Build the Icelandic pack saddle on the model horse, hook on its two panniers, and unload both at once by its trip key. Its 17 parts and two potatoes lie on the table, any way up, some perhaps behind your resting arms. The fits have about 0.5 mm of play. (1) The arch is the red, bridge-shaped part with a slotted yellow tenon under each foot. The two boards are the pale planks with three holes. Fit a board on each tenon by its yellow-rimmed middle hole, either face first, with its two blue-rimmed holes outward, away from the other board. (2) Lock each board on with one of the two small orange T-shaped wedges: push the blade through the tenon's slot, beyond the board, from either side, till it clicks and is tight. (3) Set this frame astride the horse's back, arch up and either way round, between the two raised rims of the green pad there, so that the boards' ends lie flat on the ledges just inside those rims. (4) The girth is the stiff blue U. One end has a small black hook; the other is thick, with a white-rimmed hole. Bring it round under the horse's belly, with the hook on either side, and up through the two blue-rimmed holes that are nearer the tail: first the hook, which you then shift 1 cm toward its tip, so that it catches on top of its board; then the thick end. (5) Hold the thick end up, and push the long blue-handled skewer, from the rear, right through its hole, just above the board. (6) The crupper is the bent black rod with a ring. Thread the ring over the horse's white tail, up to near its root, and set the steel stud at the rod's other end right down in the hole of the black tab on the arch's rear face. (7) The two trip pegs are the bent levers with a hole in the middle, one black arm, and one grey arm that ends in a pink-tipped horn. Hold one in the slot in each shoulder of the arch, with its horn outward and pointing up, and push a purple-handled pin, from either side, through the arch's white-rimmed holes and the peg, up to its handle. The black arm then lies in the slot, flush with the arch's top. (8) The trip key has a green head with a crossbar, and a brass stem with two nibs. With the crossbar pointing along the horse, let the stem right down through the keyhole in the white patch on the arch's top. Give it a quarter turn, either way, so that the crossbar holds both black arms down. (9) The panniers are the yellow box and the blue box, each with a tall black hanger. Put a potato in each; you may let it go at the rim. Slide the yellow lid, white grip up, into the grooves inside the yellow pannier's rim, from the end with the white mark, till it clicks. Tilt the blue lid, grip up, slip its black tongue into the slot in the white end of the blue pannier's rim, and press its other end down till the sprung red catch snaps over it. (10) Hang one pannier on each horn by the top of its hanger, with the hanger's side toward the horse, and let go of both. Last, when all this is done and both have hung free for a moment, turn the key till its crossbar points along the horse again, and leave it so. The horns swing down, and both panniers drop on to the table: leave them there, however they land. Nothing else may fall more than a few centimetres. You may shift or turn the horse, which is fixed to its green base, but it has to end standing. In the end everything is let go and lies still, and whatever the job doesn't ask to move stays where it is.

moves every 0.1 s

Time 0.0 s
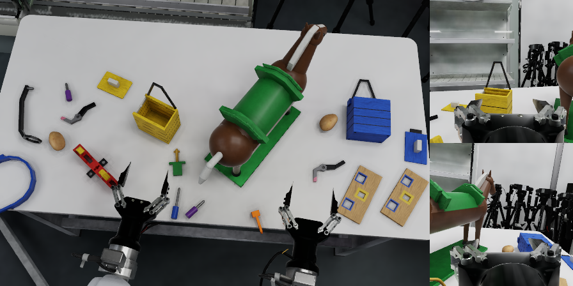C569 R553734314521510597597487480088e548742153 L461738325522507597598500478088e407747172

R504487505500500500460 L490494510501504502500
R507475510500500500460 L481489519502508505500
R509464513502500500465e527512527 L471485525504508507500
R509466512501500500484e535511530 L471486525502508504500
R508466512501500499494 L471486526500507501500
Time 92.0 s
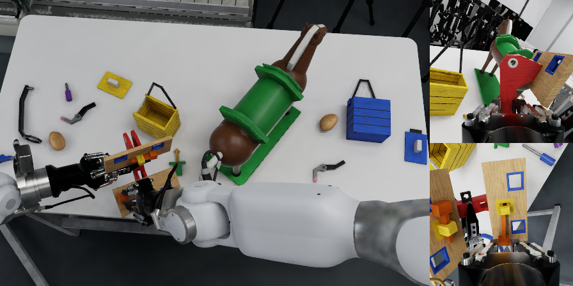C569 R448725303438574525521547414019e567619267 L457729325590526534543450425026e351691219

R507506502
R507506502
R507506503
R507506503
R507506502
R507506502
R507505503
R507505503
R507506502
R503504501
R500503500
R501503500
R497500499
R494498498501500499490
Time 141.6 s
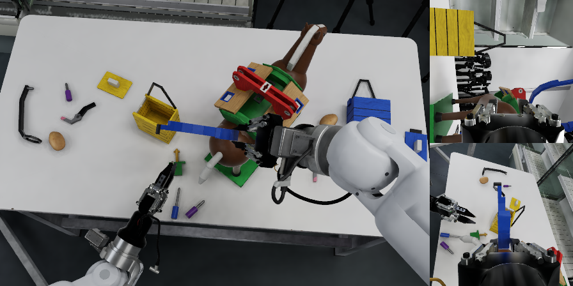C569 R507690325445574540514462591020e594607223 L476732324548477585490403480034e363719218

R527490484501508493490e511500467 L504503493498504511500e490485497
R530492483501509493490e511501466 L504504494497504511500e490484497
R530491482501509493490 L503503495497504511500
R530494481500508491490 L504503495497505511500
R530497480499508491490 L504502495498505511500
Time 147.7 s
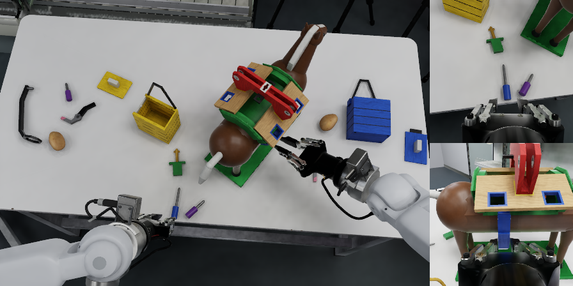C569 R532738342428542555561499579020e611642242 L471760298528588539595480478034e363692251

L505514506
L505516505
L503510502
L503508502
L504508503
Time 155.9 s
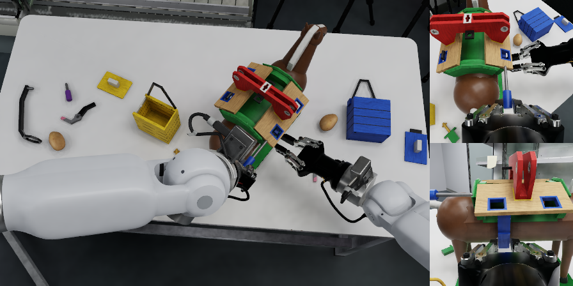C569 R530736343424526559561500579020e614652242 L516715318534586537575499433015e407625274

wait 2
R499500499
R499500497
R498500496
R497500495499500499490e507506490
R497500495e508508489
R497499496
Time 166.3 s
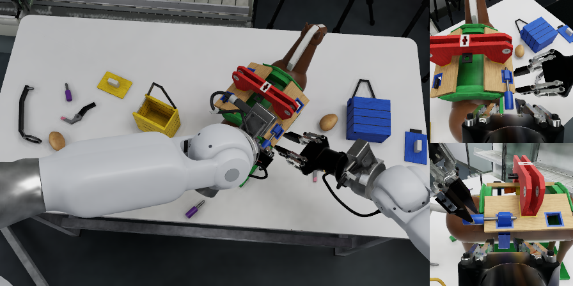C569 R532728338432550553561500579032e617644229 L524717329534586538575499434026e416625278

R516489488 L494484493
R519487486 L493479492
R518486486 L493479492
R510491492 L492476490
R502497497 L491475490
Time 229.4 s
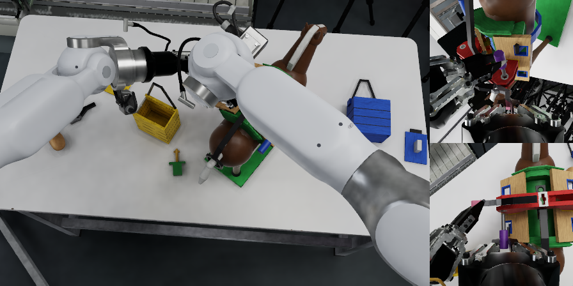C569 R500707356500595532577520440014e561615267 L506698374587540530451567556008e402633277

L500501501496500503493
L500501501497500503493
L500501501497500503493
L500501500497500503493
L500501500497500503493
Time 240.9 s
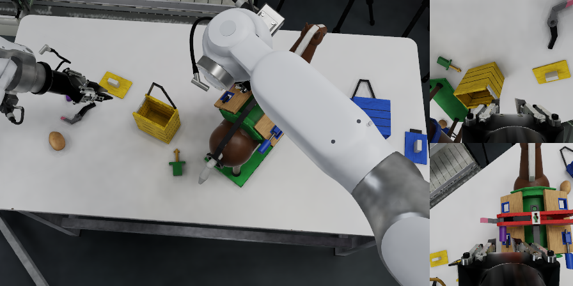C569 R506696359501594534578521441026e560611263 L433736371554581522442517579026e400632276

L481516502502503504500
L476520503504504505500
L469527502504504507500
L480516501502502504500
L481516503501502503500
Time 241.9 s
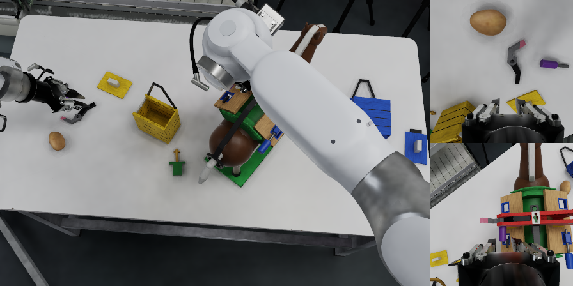C569 R506696359501594534578521441026e560611263 L414754374545586524449502586026e399644281

L485513502501501502500
L488510502
L490508502501501502500
L491507501
L493506501e494507499
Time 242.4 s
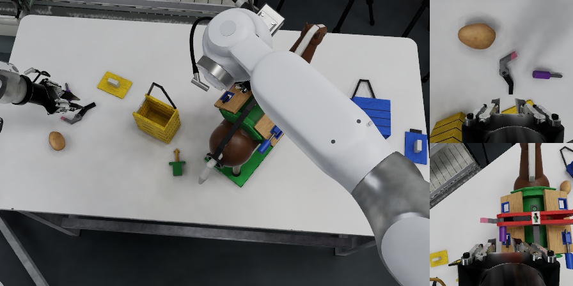C569 R506696359501594534578521441026e560611263 L409758375543587525450500587026e398648282

L492506501
L494505502
L494505502501501501500
L496503501
L497501500
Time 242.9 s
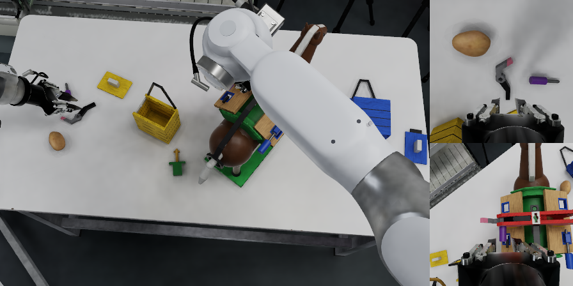C569 R506696359501594534578521441026e560611263 L407760376543587525451499587026e396651282

L498500500
L498500500
L498501500
L498501500
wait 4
L503508503
L506514505500499500500
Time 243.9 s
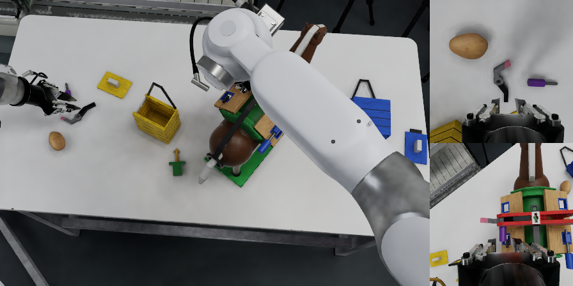C569 R506696359501594534578521441026e560611263 L407762376542587526450498587026e397652282

L510515504
L507508503
L506506503
L506506503
L507507503
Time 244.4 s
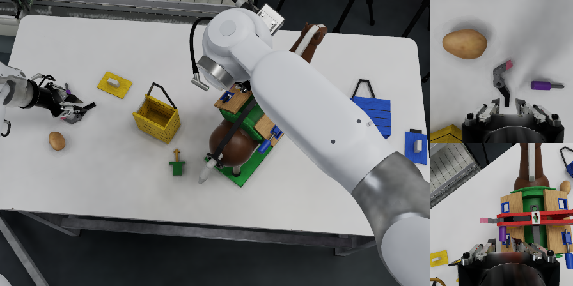C569 R506696359501594534578521441026e560611263 L409767378542587526450499587026e398656284

L506507503
L505505503
L505505502
L505505503
L505504502
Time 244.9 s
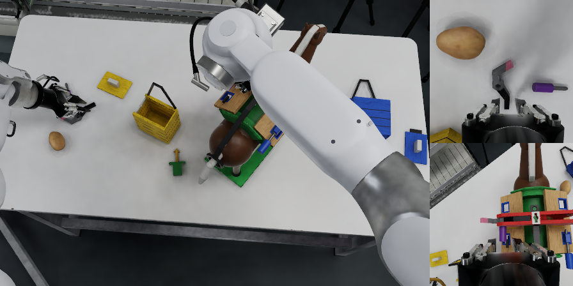C569 R506696359501594534578521441026e560611263 L410770378542587526450499587026e399659285

L504502501499500500473
L503500501500500500473
L503499501500500500484
L503500500500500500490
L502499500500500500490
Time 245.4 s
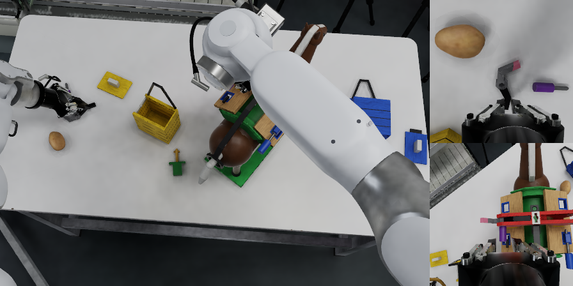C569 R506696359501594534578521441026e560611263 L411770379542587526450498587010e399659285

L502499500500500500490
hold
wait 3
L500489500
L500479500
L500472501
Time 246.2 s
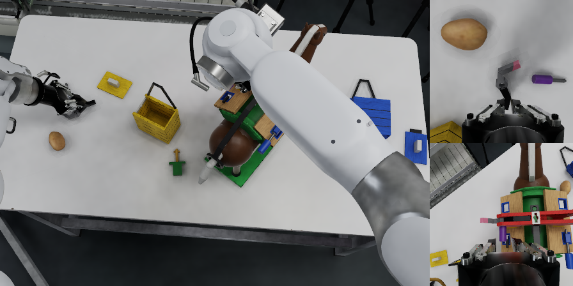C569 R506696359501594534578521441026e560611263 L412765379542587526450498587010e400654284

L499472500
L503478499500494500490
L508483500501489500490
L515485496501486498490
L517486495502484498490
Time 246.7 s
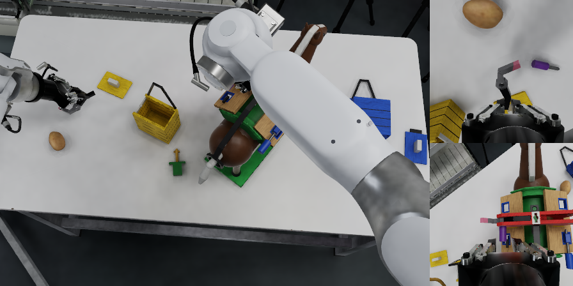C569 R506696359501594534578521441026e560611263 L414755380536586535436496576010e399641279

L518487492501483498490
L520488489500483498490
L519488488500483497490
L519489487500484497490
L518490486500484497490
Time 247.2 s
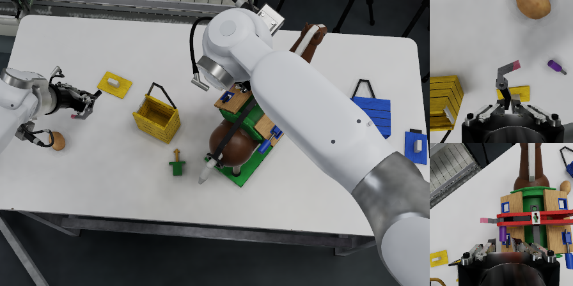C569 R506696359501594534578521441026e560611263 L421749376525585546414498551010e399627272

L520490485500483497490
L520491483499483498490e508479488
L520491481498483498490e511479489
L519490480498484498490
L519490480497484498490
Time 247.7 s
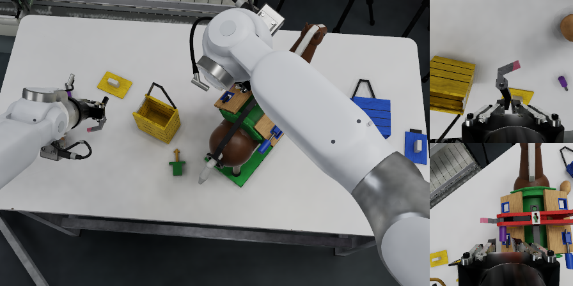C569 R506696359501594534578521441026e560611263 L428744368512585551402501520011e402617266

L520489481497485497490
L521487481497486497490
L519486482496486497490
L520485483495486497490
L519483484495486496490
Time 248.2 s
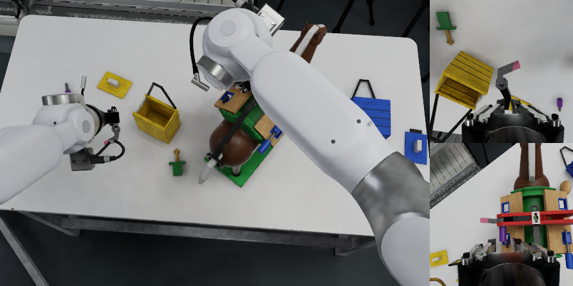C569 R506696359501594534578521441026e560611263 L436738358502589545401507491011e406610261

L520482484495487496490
L520480486494488495490
L521478487494488494490
L520474491494488493490
L522472492494488492490
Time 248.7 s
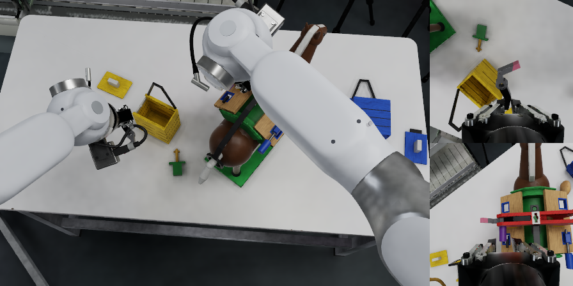C569 R506696359501594534578521441026e560611263 L445728349502594533407514466011e409605257

L522470496495488491490
L523469497494489490490e493498493
L514479500497494493490e491501496
L515478503498494492490
L519475500495491489490
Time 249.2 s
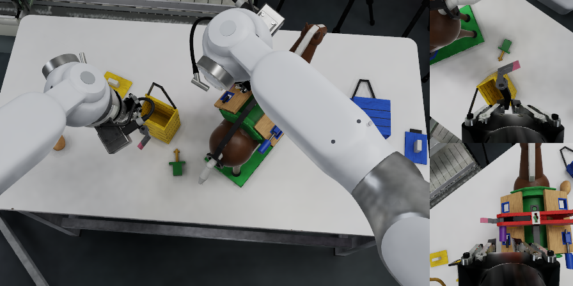C569 R506696359501594534578521441026e561611263 L455717346512596524417523450011e408604254

L515475504497494491490
R494494492504499503500 L514475505497494491490
R487488483507498506500 L519472504496492488490
R487488482506498504500 L516475507498494490490
R485490482507497504500 L515476507497494490490
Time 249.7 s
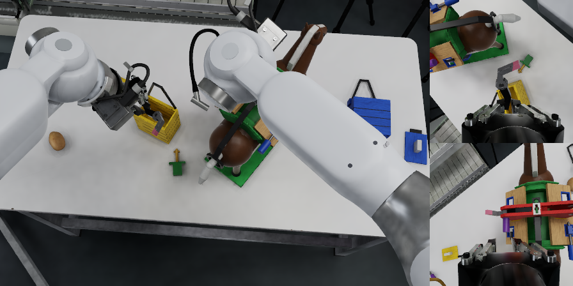C569 R502692354494591542577531444026e566608257 L463705346526595519428532438011e406604253

R482488481509496506500 L520472507496493488490
R486489483507497506500 L516476509497495490490
R482490481509496507500e511489478 L506488506499498495490
R477488479512496509500e513488474 L501497503
R486493482507497504500
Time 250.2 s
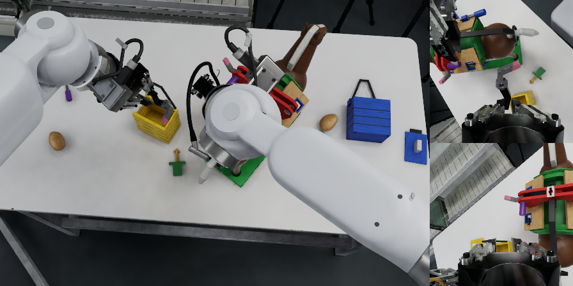C569 R493685346481580557575549456026e573603246 L468698348535592517435537433011e405605254

R486497481507497505500
R479492480512496509500
R478495471512495509500e513495480
R481499472510496507500e506494483
R487501477507497505500
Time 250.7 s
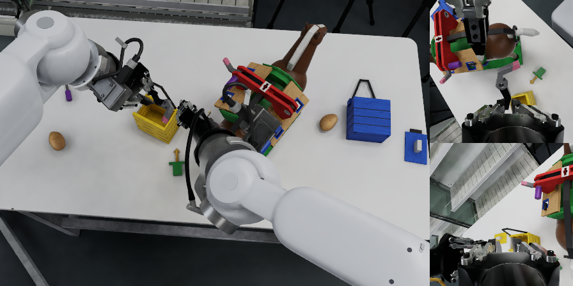C569 R483682337467564569569566471026e578602239 L468698348535592517435537433011e405605254

R491503481505498504500
R493501485505498503500
R493501486504498502500e498494491
R495500489503499502500e495493491
R497501492502499501500
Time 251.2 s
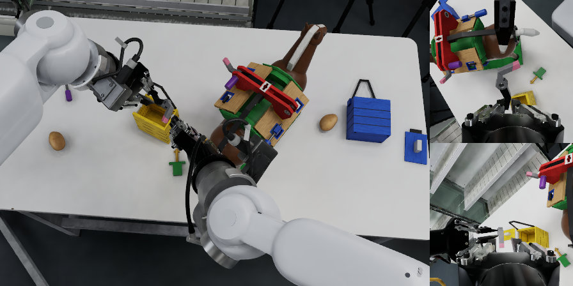C569 R480682330463557573566572478026e579601236 L468698348535592517435537433011e405606254

R497501493502499501500
R497500493502499502500
R496500492502499502500
R497500494e494494494
R497501496e493493494
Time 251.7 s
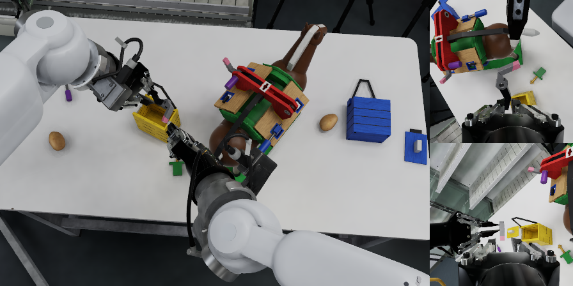C569 R478683327460554574564574480026e579601235 L468698348535592517435537433011e405606254

hold
hold
hold
R496505507501500501500
R493508512
R493511513499501501500
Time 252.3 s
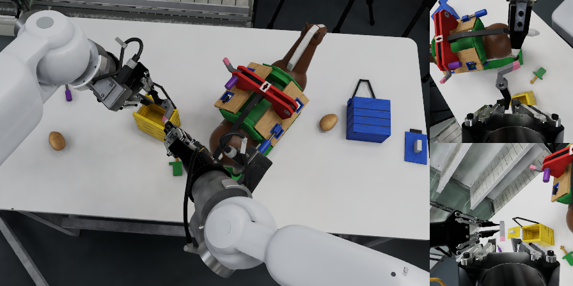C569 R477685330460554574564575481026e576600237 L468698348535592517435537433011e405606254

R496504508
R496503506
R495503507e490496503
R495504508e488496503
R498503507
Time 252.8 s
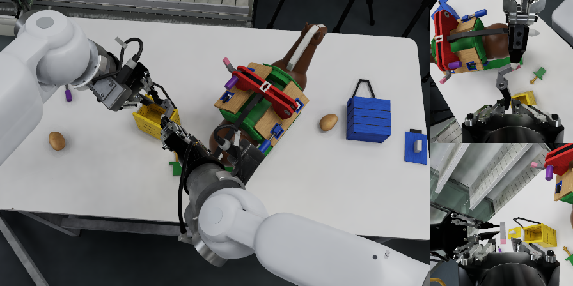C569 R475687333460554574563575480026e572600241 L468698348535592517435537433011e405606254

R498502506
R497504506
R497503507
R498502505
R499501503500500501474
